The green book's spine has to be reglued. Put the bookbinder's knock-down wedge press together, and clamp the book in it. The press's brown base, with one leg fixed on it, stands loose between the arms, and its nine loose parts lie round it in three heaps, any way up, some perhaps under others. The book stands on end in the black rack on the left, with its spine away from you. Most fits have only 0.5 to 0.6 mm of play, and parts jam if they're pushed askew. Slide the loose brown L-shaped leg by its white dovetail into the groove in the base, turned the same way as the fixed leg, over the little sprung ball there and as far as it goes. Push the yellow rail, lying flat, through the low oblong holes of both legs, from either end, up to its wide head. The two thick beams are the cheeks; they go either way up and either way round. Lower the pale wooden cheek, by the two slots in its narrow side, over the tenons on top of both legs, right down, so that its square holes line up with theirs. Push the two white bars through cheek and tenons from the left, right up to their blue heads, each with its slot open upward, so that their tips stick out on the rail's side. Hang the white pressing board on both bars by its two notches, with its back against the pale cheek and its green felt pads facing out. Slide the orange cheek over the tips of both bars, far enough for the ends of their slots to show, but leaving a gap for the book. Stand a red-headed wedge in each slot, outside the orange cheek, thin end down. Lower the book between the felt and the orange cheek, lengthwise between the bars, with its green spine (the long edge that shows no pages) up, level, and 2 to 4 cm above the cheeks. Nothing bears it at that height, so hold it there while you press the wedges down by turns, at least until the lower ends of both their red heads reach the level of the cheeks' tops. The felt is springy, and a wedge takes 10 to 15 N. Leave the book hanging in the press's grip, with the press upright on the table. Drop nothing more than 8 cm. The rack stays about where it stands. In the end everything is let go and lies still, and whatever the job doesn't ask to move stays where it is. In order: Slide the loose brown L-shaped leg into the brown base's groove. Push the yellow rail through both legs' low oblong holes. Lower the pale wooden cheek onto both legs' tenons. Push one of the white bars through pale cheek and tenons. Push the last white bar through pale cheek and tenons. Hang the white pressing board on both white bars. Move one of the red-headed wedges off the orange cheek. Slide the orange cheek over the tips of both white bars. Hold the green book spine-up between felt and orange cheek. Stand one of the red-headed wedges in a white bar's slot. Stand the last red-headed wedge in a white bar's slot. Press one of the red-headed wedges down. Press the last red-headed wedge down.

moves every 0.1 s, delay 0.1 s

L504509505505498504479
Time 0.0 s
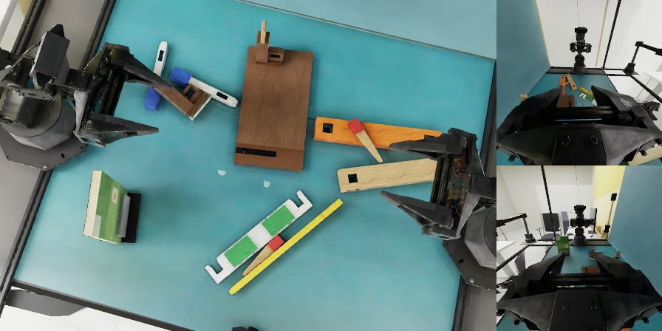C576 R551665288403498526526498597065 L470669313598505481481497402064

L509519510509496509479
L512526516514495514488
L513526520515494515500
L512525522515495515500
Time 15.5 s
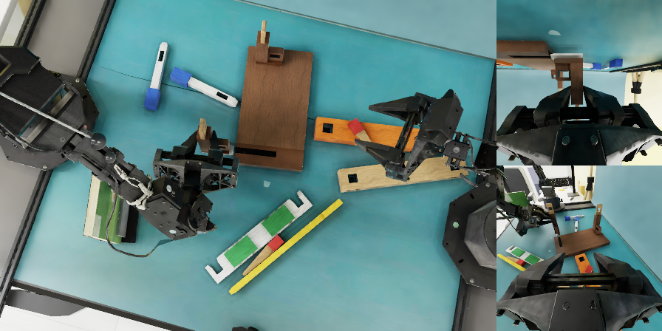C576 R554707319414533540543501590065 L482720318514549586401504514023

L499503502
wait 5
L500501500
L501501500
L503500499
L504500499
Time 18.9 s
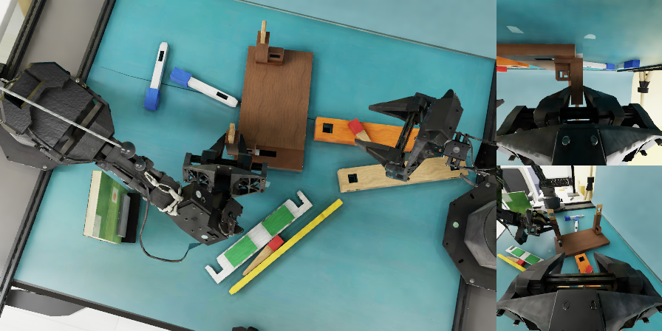C576 R554707319414533540543501590065 L496721317515547587401503515023

L508501499
L508501498
L508501498
L508501499
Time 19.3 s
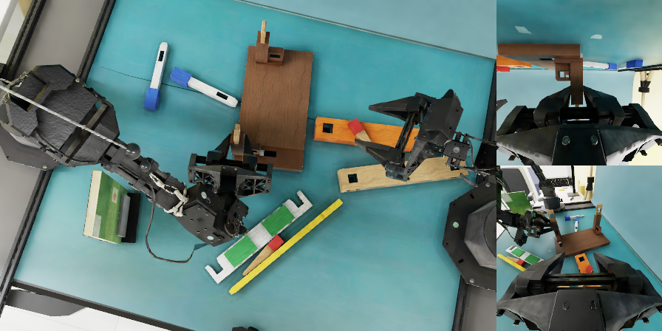C576 R554707319414533540543501590065 L498721317514547587401503515023

L508501499
L508500499
L509500498
L509501499
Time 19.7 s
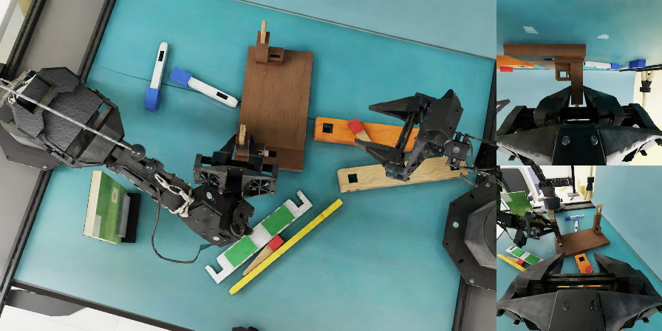C576 R554707319414533540543501590065 L500721317514547587401503515023

L509501498
L509501498
L508501499
L507501499499499500490
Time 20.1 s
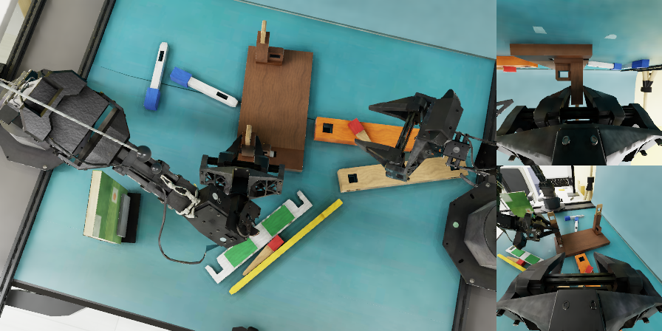C576 R554707319414533540543501590065 L503721316514547587401503515023

L505501499
L503501499
hold
hold
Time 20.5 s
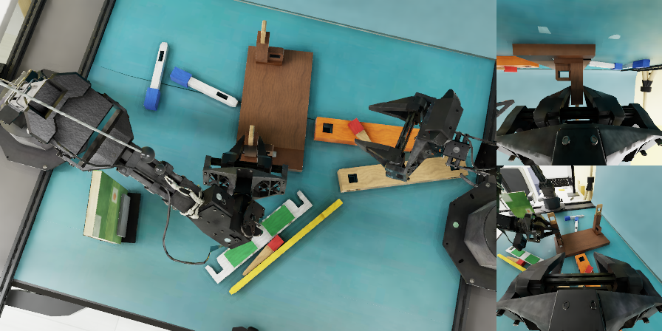C576 R554707319414533540543501590065 L504721316513547587401503514023

L502501499
hold
L502501500
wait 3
L502500499
L502500499498500500515
L502500499499500500515
L502501499499501500513
hold
L500497499
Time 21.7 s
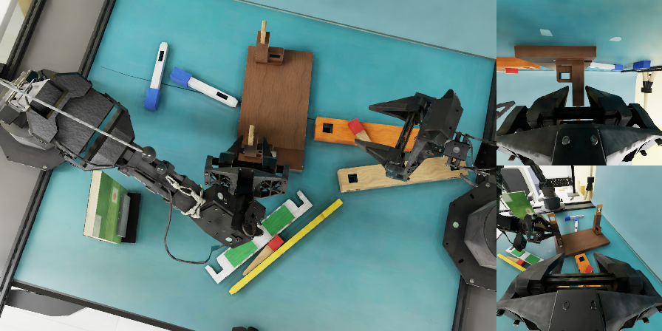C576 R554707319414533540543501590065 L505721316513548587401503514037

L500498500
L499498499
hold
L499498500
L500498501
hold
L500498499
L500498501
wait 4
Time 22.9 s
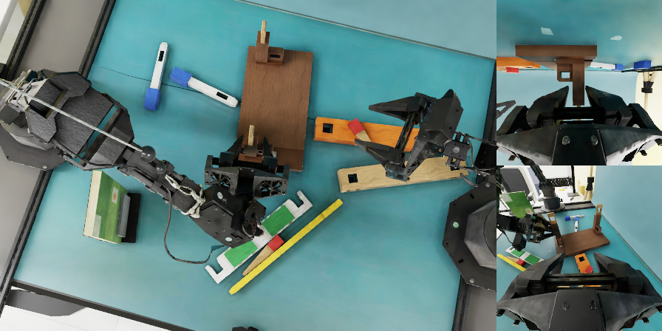C576 R554707319414533540543501590065 L505721316514548587401503514037

hold
L498495491
L497490483
L497485470
L499482460498501500500
L500487468
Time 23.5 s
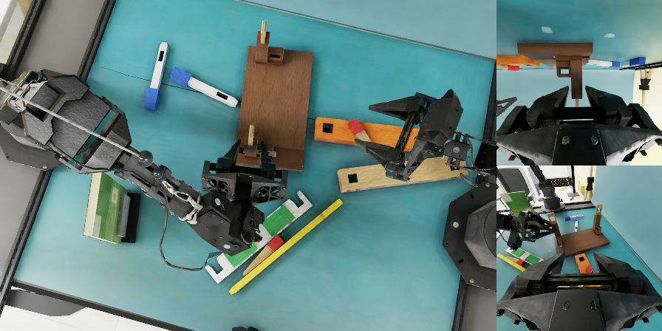C576 R554707319414533540543501590065 L503718311513548587401502513037

L505499474493503505500
L510509477488504510500
L515514476485506512500
L517518478485507512500
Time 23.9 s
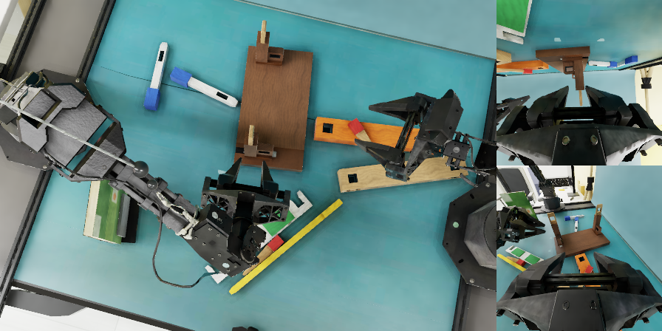C576 R554707319414533540543501590065 L505716302512556582402495518037

L518519481484508512500
L519519482484509511500
L520517481483509510500
L521516480483510509500
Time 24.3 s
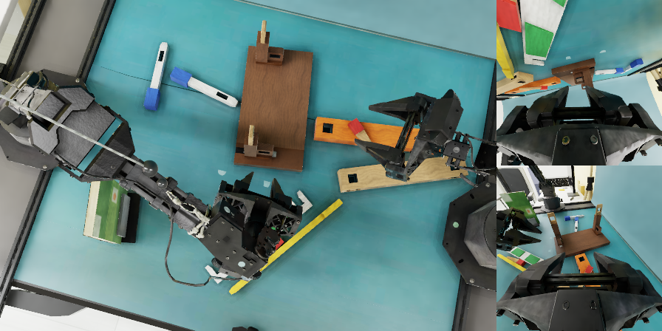C576 R554707319414533540543501590065 L510720296511572569406484531037

L522515480483511507500
L522514479483512506500
L524513479483512505500
L525512479483512505500
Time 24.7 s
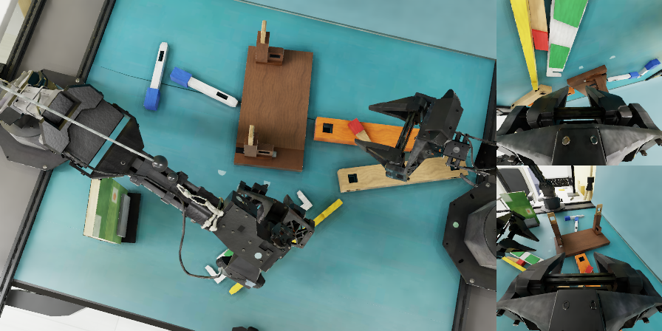C576 R554707319414533540543501590065 L515724290512583554413482546037

L526509479483513503500
L527506479484513501500
L520506485489508500500
L517503486490507499500
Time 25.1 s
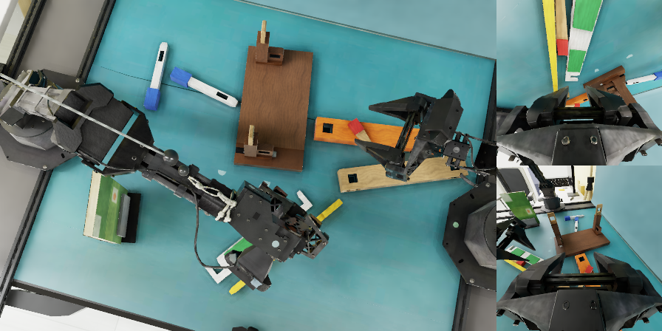C576 R554707319414533540543501590065 L524726283515593534424489564037

L517502486490507499500
L517502486490508499500
L514503490493505499500
L512503492494504499500
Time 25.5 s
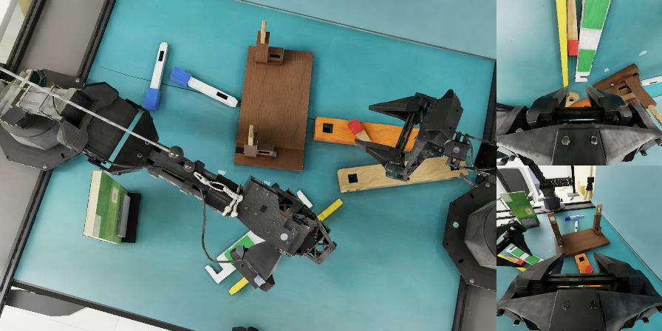C576 R554707319414533540543501590065 L528726280517595525430494571037

L512502492494504499500
L512501492494504498500
L512501493494503498500
L512501493494504498500
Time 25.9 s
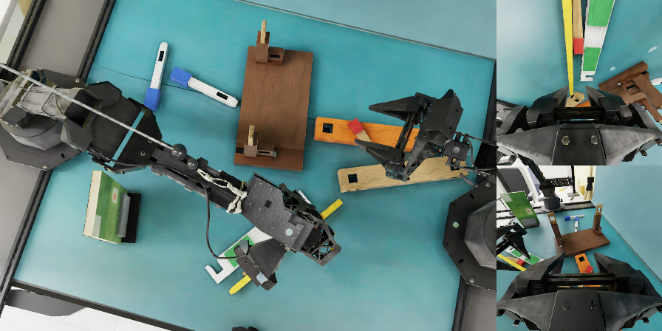C576 R554707319414533540543501590065 L530725278519596518434499575037

L511501494495503499500
L509501495497501499500
L506502497
L504503497
